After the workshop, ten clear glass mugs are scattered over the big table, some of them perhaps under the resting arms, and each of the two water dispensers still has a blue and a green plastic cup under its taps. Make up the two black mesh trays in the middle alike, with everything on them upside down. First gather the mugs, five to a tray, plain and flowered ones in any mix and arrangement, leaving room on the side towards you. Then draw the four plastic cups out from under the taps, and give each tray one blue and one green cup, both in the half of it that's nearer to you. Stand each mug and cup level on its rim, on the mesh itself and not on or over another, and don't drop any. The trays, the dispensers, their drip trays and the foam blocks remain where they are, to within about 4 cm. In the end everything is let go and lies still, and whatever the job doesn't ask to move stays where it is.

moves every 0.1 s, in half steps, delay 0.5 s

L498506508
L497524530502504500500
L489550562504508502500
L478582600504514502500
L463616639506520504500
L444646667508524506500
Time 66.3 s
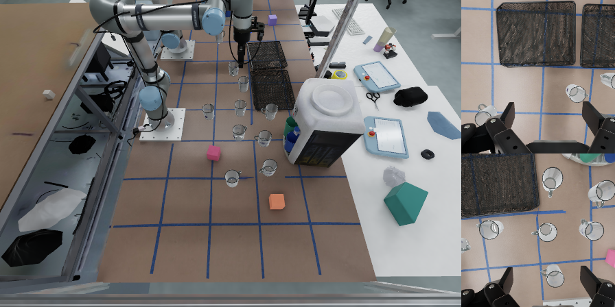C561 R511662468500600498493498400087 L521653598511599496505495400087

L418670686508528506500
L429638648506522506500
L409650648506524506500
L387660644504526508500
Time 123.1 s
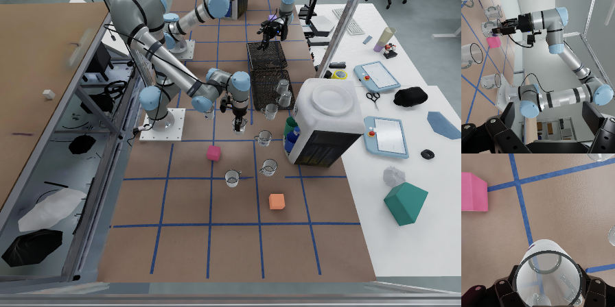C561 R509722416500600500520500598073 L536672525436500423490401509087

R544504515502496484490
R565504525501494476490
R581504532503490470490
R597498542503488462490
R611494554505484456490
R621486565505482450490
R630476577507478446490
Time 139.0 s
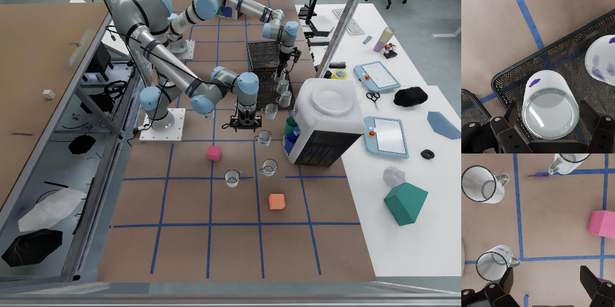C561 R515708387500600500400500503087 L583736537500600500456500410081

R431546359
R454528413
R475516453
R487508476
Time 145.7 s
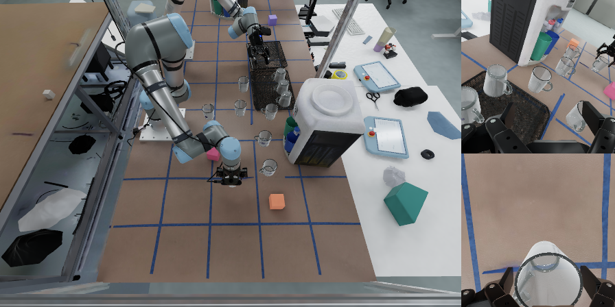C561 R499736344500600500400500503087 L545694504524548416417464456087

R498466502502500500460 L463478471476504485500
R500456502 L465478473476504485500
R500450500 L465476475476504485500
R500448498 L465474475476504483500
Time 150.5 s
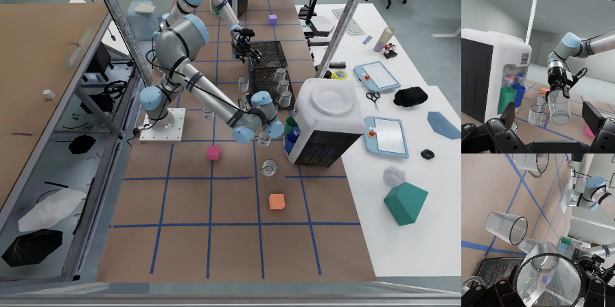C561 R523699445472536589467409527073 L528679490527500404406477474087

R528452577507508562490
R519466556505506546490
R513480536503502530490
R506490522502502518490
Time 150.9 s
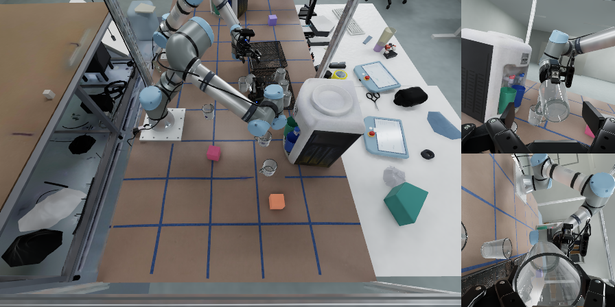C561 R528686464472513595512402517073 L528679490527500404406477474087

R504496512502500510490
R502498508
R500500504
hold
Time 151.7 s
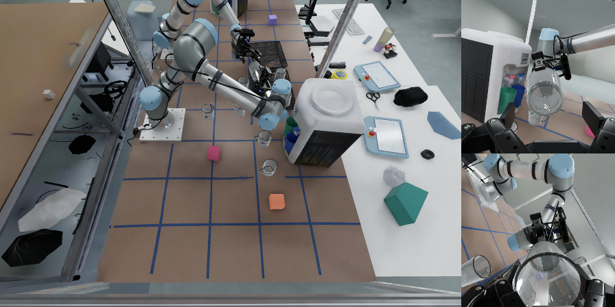C561 R533679475474500597543411512073 L528679490527500404406477474087

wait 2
R496500512 L504500490
R494500522 L508500480
R491500534 L511500468
R491498534 L511502468
R491498530 L509502470
R492498522 L507502476
R496498514 L504502484500500500460
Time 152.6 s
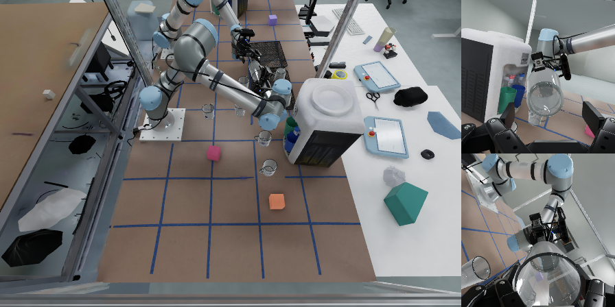C561 R532679476474499596544411512073 L528679490527500404406477474087

R498498508 L502502490500500500460
R498498506 L502502494500502500460
hold
L500502498500500500460
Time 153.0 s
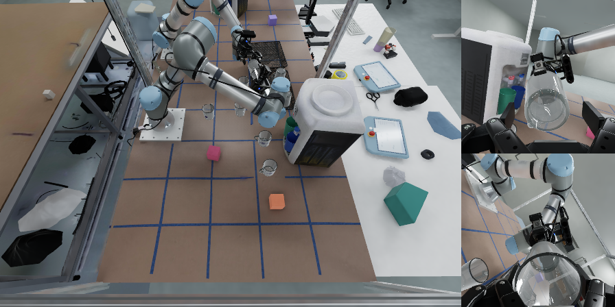C561 R531679480474499596544411512073 L530679487527500404406477474087

L498500498500500500460
R500498502500500500514 L498500498500500500460
R500498500500500500515 L498500498500500500460
R502498488500500500515 L494500510
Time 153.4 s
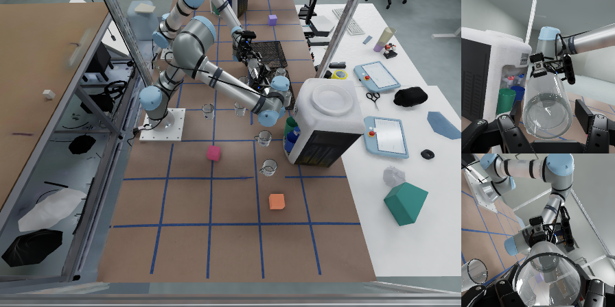C561 R531679481474499596544411512073 L530679485527500404406477474066

R506498478500500500515 L492500520
R509498466500500500514 L489500532
R513500456 L489496542
R513502454 L491500544504500504490
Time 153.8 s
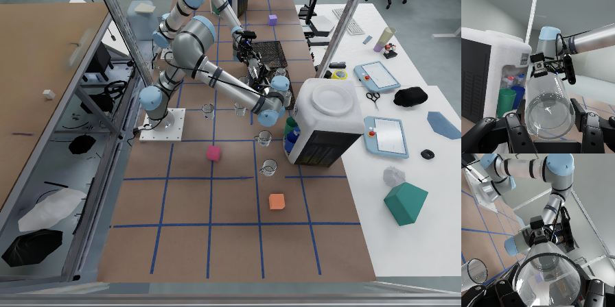C561 R531679481474500597544411512073 L530679485526500404406477474060

R513502452 L495504544506500510490
R513504452494500498500 L507512534512500522490
R511508452488500498500 L517520524519498532490
R511512452482500496500 L524526515523496540490
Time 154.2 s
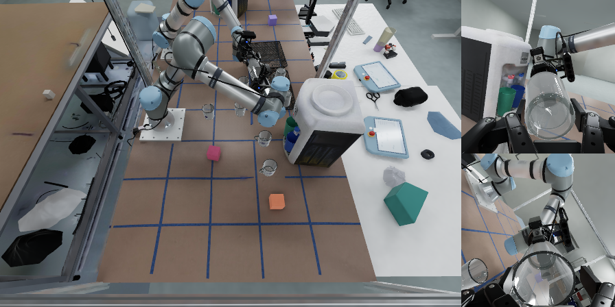C561 R532679479474500596544411512087 L530680487526500404406477474060

R509516452476500497500 L528530509525496543490
R507514452474500495500 L530532505527494547490
R507516452470500495500 L532534503527492547490
R507518452470502495500 L532534503527490547490
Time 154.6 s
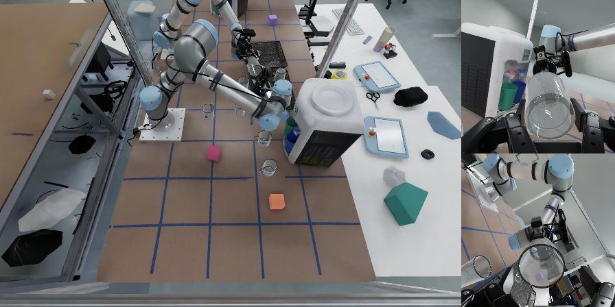C561 R533679474474500596544411512087 L529680492526504404407474474060

R507518452468502495500 L530534501529488547490
R507520452468502495500 L530534501529488547490
R507520452468502493500 L532532501529486547490
R507520452468502493500 L532532501529484545490
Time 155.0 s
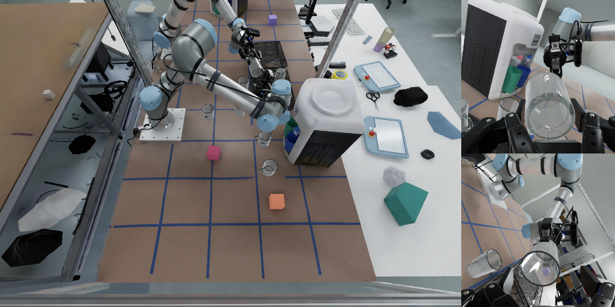C561 R534681468474509596542412520087 L533684493526518405414461469060

R507520452468502493500 L532532501529482545490
R505518452468502495500 L532532503529480543490
R505518452466502495500 L532532503529480543490
R505518452466502495500 L532530503529478541490
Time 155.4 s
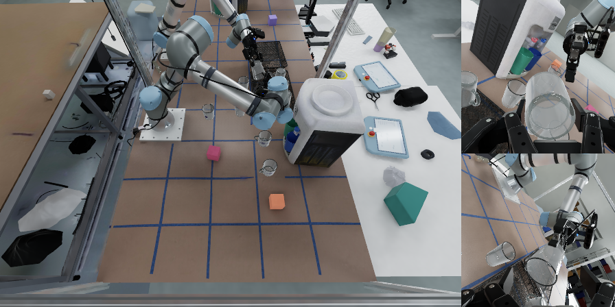C561 R535683463474522594541414531087 L537689493525534409425448460060

R507520452466502495500 L532530503529478541490
R507520452468502493500 L532530501529476541490
R507520450468502493500 L532530501531474539490
R507518450468502493500 L534532501531472539490
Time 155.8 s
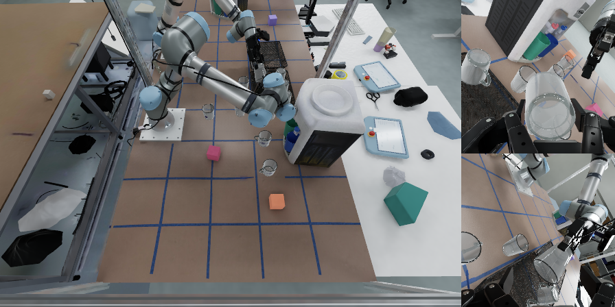C561 R536686457476535590538418542087 L541694493523550416439440448060

R507518450468502495500 L534534503531470537490
R507518452468502495500 L534534503531470537490
R507518452468502495500 L534534503533468535490
R507520452468502493500 L534534503533468533490
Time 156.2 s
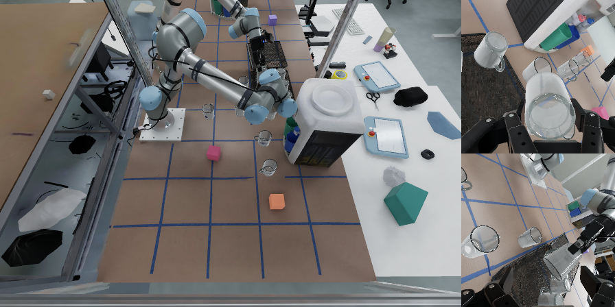C561 R536688452477548585537424553087 L545698494520563425455438435060

R507520450468502493500 L534534503533466533490
R505520450468502493500 L534534501533466531490
R505518450466502493500 L534534501533464531490
R505518450466502493500 L532534501533464529490
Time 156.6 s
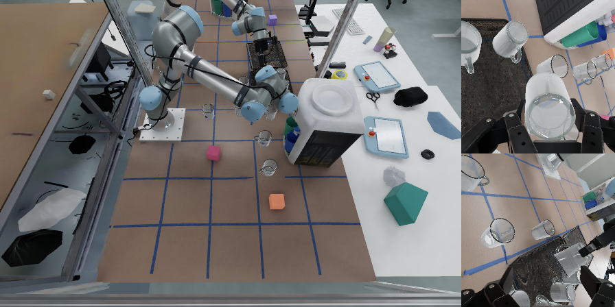C561 R537690446479559578535430563087 L549702494517575437474441423060

R507518450466502493500 L532536503535464527490
R507518452468502493500 L532536503535464525490
R507518452468504493500 L532536503535464523490
R507518452468504493500 L532536503534464521490
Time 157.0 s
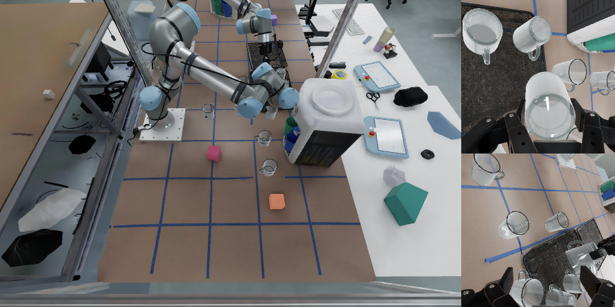C561 R538693440481571568534440572087 L554707494513586451495452413060

R507518452468504493500 L532536503532464519490
R507518452468504493500 L530538503532464517490
R507518452468502493500 L530538501532464515490
R507518452468502493500 L528538501530466513490
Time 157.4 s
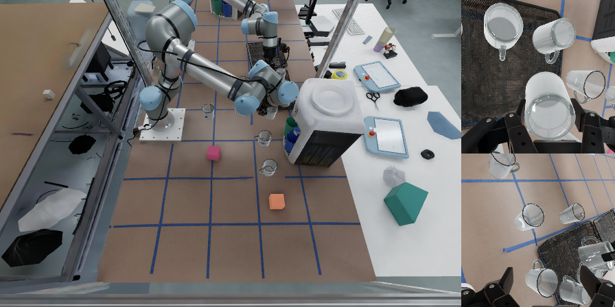C561 R539695435484579559533448579087 L557710495510593464512463408060

R507518452468502493500 L526540501528468511490
R507518452468502493500 L524542501526470509490
R505516452468504493500 L522542502524472509490
R505512464476502495500 L516532502518480506490
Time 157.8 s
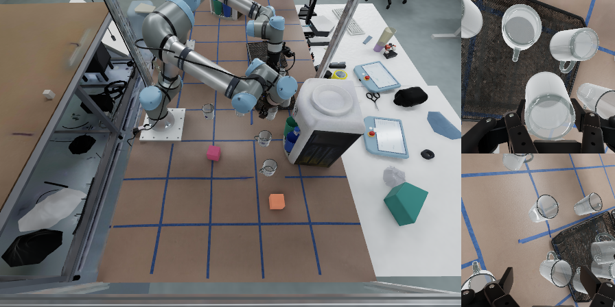C561 R539697429487587548532458585087 L561715495506598479528478407060

R503512466476502495500 L512532502514486504490
R503510468478502494500 L508532502510492502490
R503512468478502494500 L504532500506494502490
R505510468478502494500 L504534500504496502490
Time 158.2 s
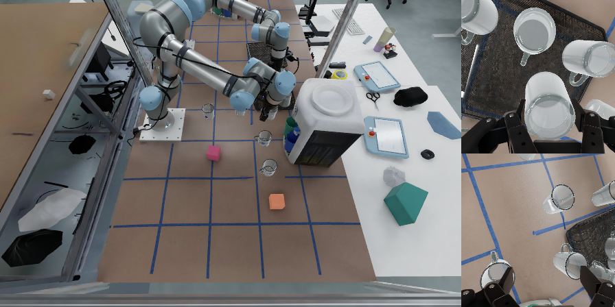C561 R540700423490593536532469589087 L564720495502600491542491410060

R505510468480502494500 L502532500
R503510470480502494500 L502530500502496500490
R504508478486502496500 L502522500
R502506480486502496500 L502518498
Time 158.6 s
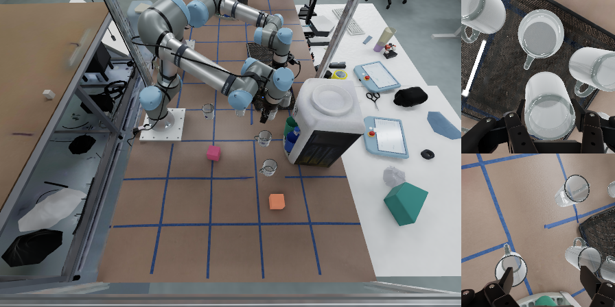C561 R541701419493596526532477592087 L566724496501600498548498412060

R502506482488502496500 L500518500
R502506482488502496500 L500516500
R502506482488502496500 L500516500
R502504484490502496500 L500514500
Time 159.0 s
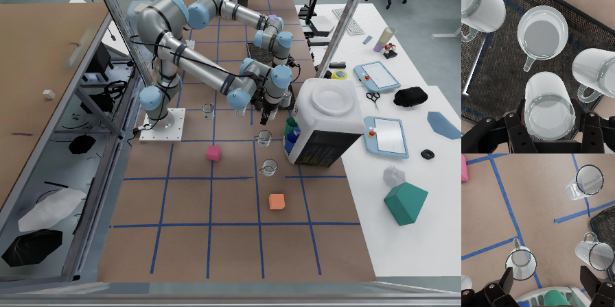C561 R541703415495598518532485593087 L566727496500600499549499413060

R502504484490500498500 L500514500
R502504486490500498500 L500512500
R502504486492500498500 L500512500
R502504488492500498500 L500510500
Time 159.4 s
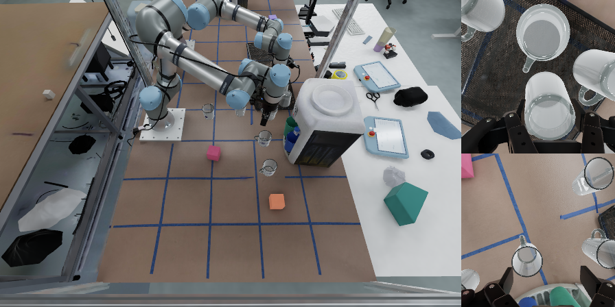C561 R542704413496599513533489594087 L567729496500600500550499414060

R502502488494502498500 L500510500
R502502490494502498500 L500510500
R502502490494502498500 L500510500
R502502492494500498500 L500508500
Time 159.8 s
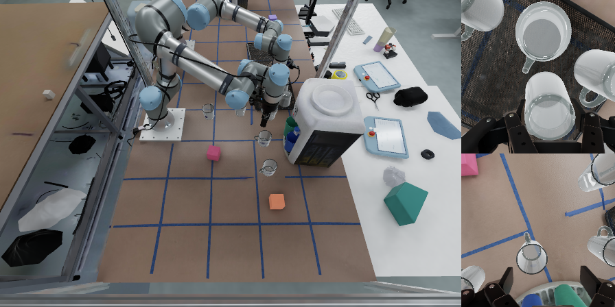C561 R542704411498600509533493594087 L567730496500600500550499414060

R502502492494500498500 L500508500
R502502492494500498500 L500508500
R502502492494500498500 L500508500
R500502492 L500508500
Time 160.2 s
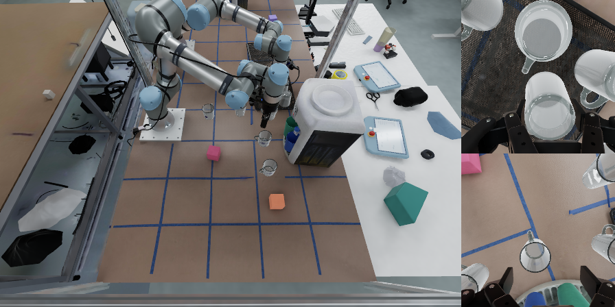C561 R542705410498600506533495594087 L566731496500600500550499414060

R500502492 L500506500502500500515
R500502492496502498500 L500506500502500500515
R500502492494502498500 L500506500500500500515
R500500494 L500504498500500500515
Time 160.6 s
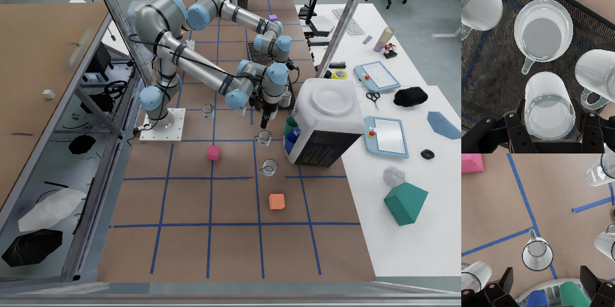C561 R542705409499600503533497594087 L567732496500600500550499414060

R500500496 L500502498500500500513
hold
hold
hold
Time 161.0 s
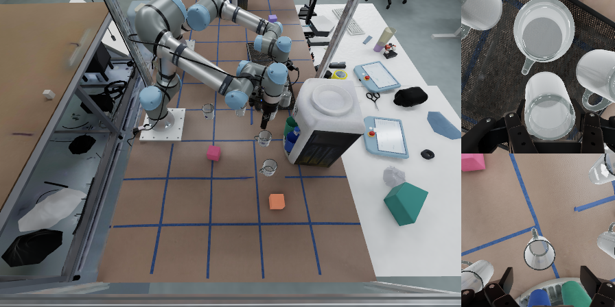C561 R542705408499600502534499594087 L566733496500600500550500414061

hold
hold
R517520442
R542568311
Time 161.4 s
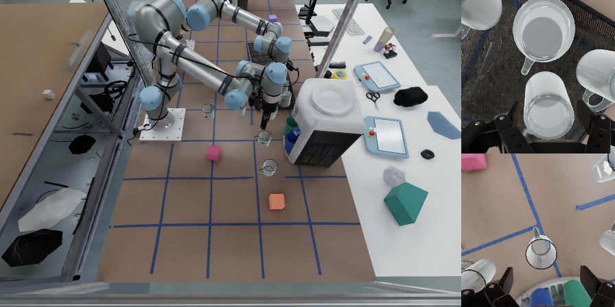C561 R542705408500600500534500594087 L566733496500600500550500414075

R542568313
R544614205
R529594263
R517598258
R506572328
R502550384
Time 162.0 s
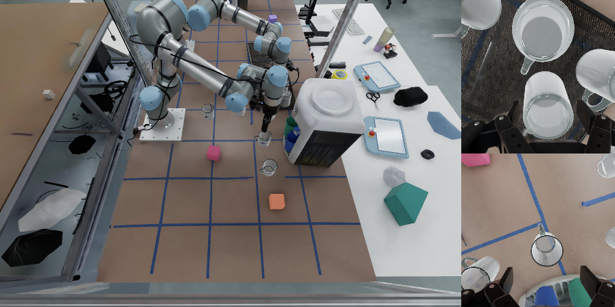C561 R544708401500600499534501594087 L566733496500600500550500414076

R499530434
R499516466
R500508484
R500504492
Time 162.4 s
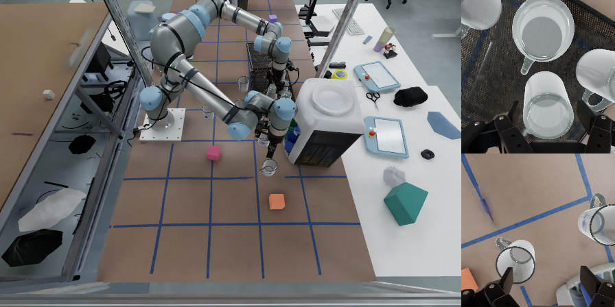C561 R548719371500600499534501594087 L566733496500600500550500414076

hold
hold
R500498506
R500498506
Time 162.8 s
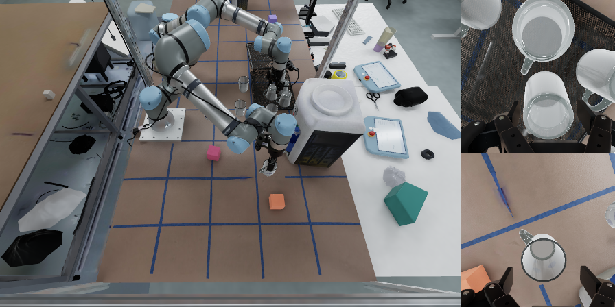C561 R548724360500600499534501594087 L566733496500600500550500414076

R500498506
R500498506
R500498504
hold
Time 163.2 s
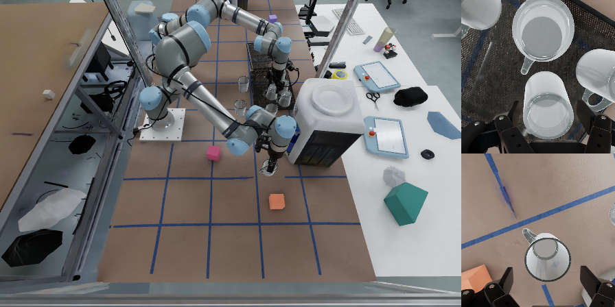C561 R548724359500600500534500594087 L566733496500600500550500414076

hold
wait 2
R500512500 L500488502
R498524502 L500478502
R498534502 L500466502
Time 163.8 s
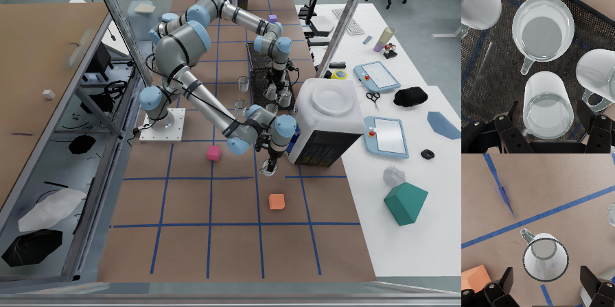C561 R549724360500600500534500594087 L566733496500600500550500414076

R500544502 L502454500
R500548502 L504446500
R500550500 L502446500
R500550500 L500446500
R500552500 L498446500496502498500
R500548500 L494446502492502496511
R500546500 L490448502488504496511
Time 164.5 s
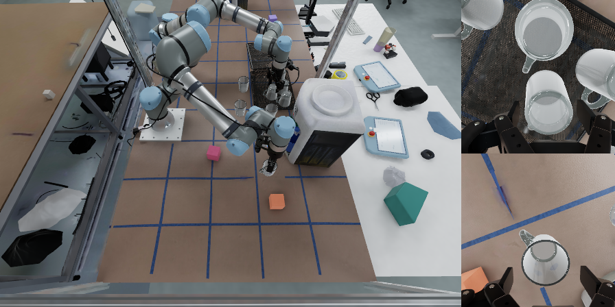C561 R548727360500600500534500594087 L566731496500600500550500414076

R500540500 L484452504482504492511
R500536500 L478454504478506492511
R500528500500500500460 L472458507474506489500
R500520500502500500460 L468462507470508489500
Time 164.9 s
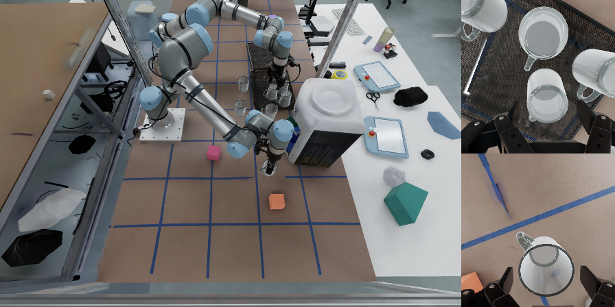C561 R548733360500600500534500594087 L566725496500600500550500413076

R500514500502500500460 L466464509468508487500
R500510500 L464468509466508485500
R500502500500500500460 L462470509466508485500
R500496500500500500460 L460470509466510483500
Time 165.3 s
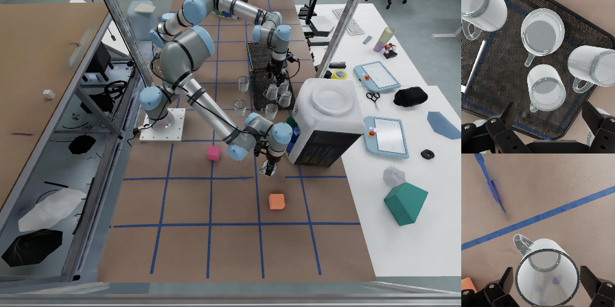C561 R548737360500600500534500594087 L564720496502600493548493413087

R500484500500500502460 L460472509464510483500
R500472500500500502460 L460472511464510483500
R498462500 L460474511464510481500
R500452498 L458474511464508481500
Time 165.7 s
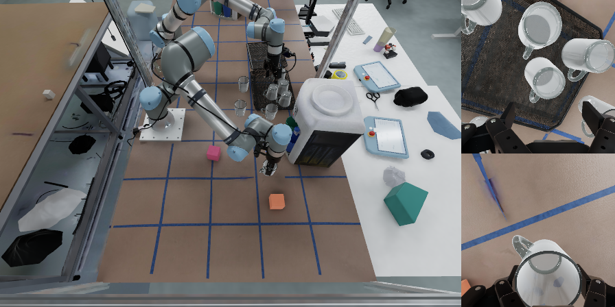C561 R548738360500600500534500594074 L560716497507598480545479413087

R498448498 L458474511464508481500
R496448498 L458474511464508481500
R490450498 L458474511464508481500
R486450498 L458474511464508481500
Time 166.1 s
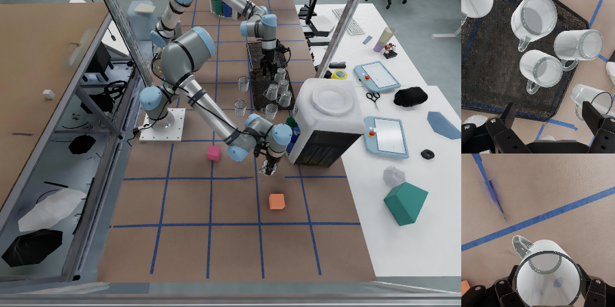C561 R548737360500600500534500594074 L556714498512593466540464416087

R480454498 L458474509464508479500
R476456499 L458474509464508479500
R470462501 L458474511464508479500
R466464501 L458474511464508479500
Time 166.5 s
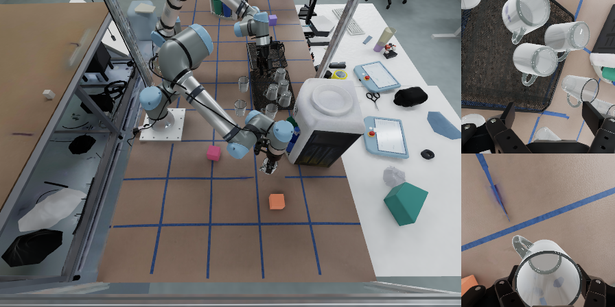C561 R548732361499600500534500594074 L551711499518586452533449421087

R462468501 L458474511464508479500
R460470501 L458474511464506479500
R460472501 L458474511463506477500
R458472503 L458472511463506477500
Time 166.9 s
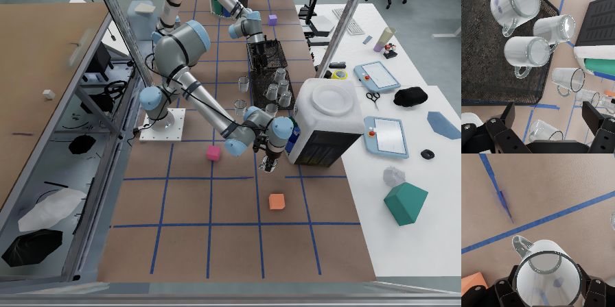C561 R546727361499600500534500594074 L546709500523576439526435429087

R458472503 L458472511463506477500
R458472503 L458474511465506477500
R460472503 L460474511465504477500
R460472501 L460470511465504477500
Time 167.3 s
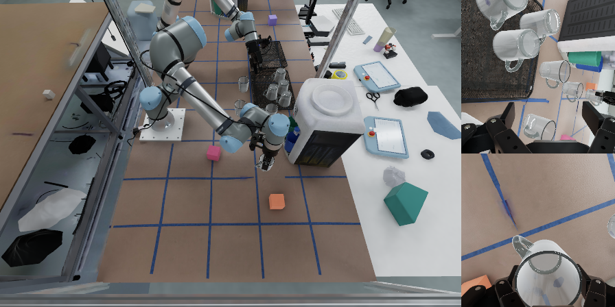C561 R542723361499600500534500594074 L541706501526563427518423439087

R462470501 L462468511463504477500
R462468501 L462466511463504477500
R462468501 L464464511463504477500
R464466503 L464464511463504477500
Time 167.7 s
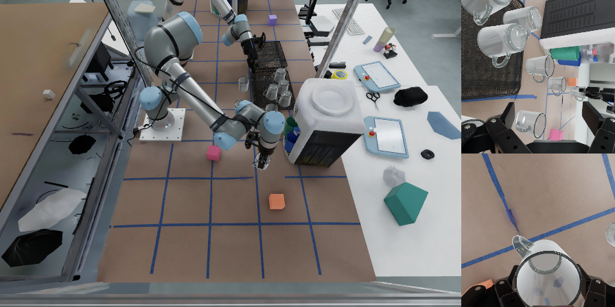C561 R537720361499600500534500594074 L536703502530549418508413451087

R464466503 L464464509465502477500
R464466503 L464464509465502477500
R464466503 L464464509465502477500
R464464501 L466464511465502477500
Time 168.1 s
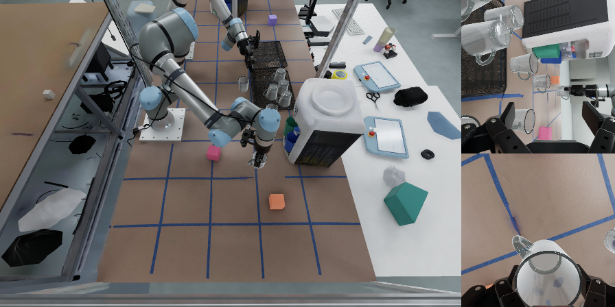C561 R531716362499600500534500594074 L531698503533531411498406467087

R472472501 L474472509474502483500
R482480500 L482482506482502488500
R490488500 L490490504490500492500
R494494498 L496496502494500496500
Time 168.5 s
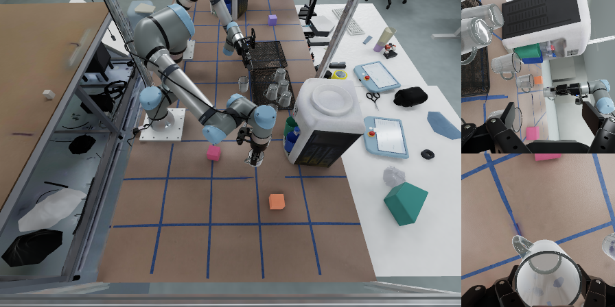C561 R528713362499600500534500594074 L528694504535516407489403479087

R498496498
hold
hold
hold
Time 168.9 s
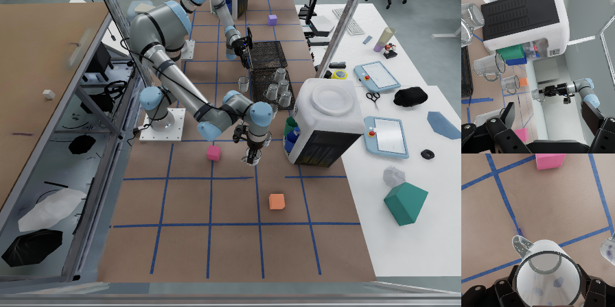C561 R524710362499600500534500594074 L524690505535502406482402491087

R500500506502498500490
R505508524508496502490
R509518554518494504490
R514528592528492507490
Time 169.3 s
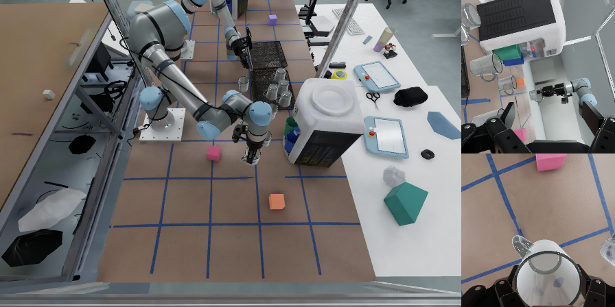C561 R524709362499600500534500594074 L524690505535500406480402493087

R517538634540488511490
R518544672552486517490
R514542706562486521490
R511534736573486526490
